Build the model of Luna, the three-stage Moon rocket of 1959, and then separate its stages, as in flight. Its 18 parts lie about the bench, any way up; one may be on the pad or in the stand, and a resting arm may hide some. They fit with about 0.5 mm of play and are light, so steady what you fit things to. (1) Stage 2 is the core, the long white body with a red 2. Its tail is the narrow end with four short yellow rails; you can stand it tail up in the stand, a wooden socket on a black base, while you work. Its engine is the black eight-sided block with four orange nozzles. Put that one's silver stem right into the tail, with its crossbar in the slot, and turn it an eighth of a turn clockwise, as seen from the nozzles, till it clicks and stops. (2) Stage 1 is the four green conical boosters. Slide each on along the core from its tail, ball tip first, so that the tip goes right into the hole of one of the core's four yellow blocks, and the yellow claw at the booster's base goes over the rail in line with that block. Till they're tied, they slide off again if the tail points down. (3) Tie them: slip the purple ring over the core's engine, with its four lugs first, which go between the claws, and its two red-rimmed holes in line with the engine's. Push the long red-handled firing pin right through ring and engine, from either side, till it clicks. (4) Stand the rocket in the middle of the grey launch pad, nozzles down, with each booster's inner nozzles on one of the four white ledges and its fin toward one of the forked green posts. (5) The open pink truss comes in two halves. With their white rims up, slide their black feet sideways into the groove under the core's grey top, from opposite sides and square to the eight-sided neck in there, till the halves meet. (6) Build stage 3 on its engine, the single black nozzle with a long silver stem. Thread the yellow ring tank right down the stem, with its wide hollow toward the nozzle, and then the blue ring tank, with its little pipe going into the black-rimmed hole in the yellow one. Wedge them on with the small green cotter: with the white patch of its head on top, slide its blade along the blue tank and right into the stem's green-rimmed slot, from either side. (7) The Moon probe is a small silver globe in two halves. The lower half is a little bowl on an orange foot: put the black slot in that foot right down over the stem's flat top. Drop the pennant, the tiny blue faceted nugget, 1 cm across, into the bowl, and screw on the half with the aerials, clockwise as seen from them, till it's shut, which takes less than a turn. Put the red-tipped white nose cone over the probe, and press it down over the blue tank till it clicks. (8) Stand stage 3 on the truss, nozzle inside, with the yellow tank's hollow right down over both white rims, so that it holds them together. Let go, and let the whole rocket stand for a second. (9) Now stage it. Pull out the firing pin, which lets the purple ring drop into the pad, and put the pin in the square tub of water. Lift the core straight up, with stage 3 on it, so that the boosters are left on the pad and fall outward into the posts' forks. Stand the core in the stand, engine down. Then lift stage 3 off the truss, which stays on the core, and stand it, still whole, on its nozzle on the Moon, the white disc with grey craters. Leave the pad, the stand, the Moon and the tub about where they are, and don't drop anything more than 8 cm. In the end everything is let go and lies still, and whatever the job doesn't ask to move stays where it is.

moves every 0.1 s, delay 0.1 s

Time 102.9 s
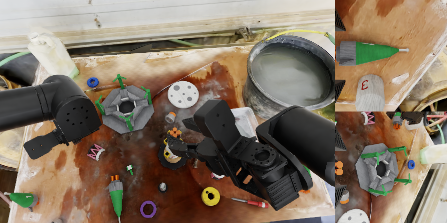C564 R504629300450570550570499571048e613603263 L412679322460585534456450574068e399579270

L498511503e505498503
L499509502e506495504
L496507504
L496508503
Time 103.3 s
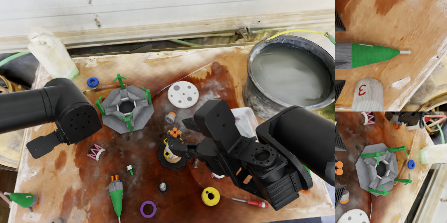C564 R504629300450570550570499571048e613603263 L411683324460585533455450574068e399580271

L498508502
L499508501
L499508501
L499507501
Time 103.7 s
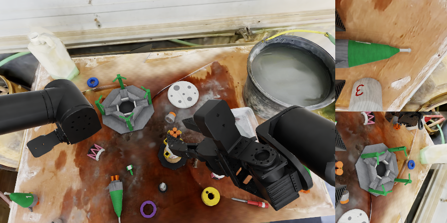C564 R504629300450570550570499571048e613603263 L409686325460585533455450574068e400581271

L499505500e505497503
L500504501e505496503
L499501501500499500460
L500501501500499500460
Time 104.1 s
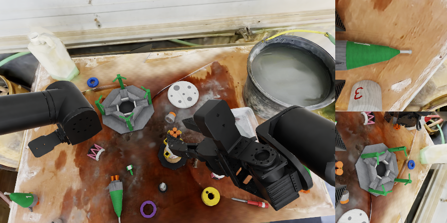C564 R504629300450570550570499571048e613603263 L409688325460586533455450574064e401581272

L501501500500500500460
L501501500500500500460
L501501499500500500460
L501501499500500500460
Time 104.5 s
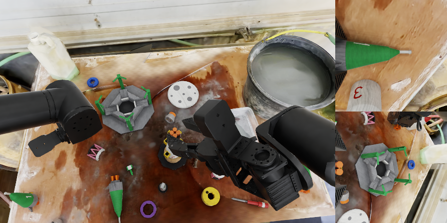C564 R504629300450570550570499571048e613603263 L409688326460585533454450574042e401581272

hold
hold
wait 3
R494500499503494498520 L500488500
R487500498507487495520 L500475500
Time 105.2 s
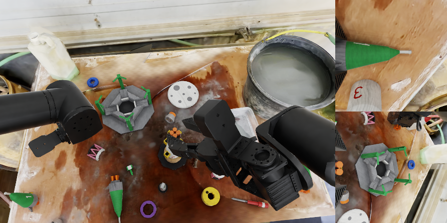C564 R504629300449570550569498572050e613603263 L409687325460586532454450574042e401580272

R484500498508484495515 L510469502499503495490
R484501498508485495506 L522470502498505491490
R490501499505491497500 L518479502499504493490
R489501497505490497500 L519480503498505492490
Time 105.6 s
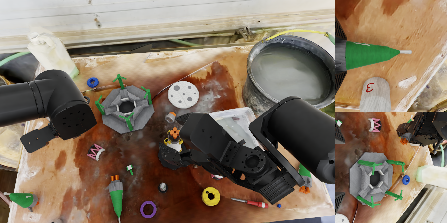C564 R498630299444569547553486584067e609603267 L415678325468589531454456577042e398574269

R488503498506488496500 L525479500496506489490e492478490
R489502498505490497500 L522479503498505490490e494479491
R489503497505490496500 L520479502499505490490
R487504496507487495500 L524479499497506488490
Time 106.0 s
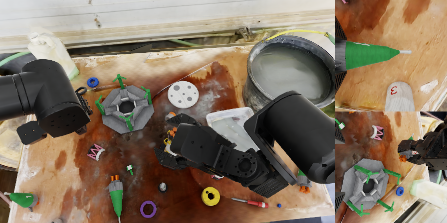C564 R494631298441568543539477589067e606604270 L424671324484594529454467583042e396567266

R489503497505490497500 L520481502498505490490
R489504496505489497500 L521480502499505490490
R487507495507486496500 L526478500497506487490
R490505495505490497500e501494502 L519482502499504490490
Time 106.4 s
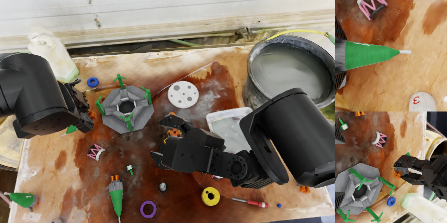C564 R490633297438568539521466592068e602606272 L434665323502597524457479588042e392564262

R490506493504490497500e504488502 L517482502499504490490
R490509496507486494500 L525480499497507486490
R493507496505490496500 L516483503500504490490
R492508494505490496500 L515484501499504490490
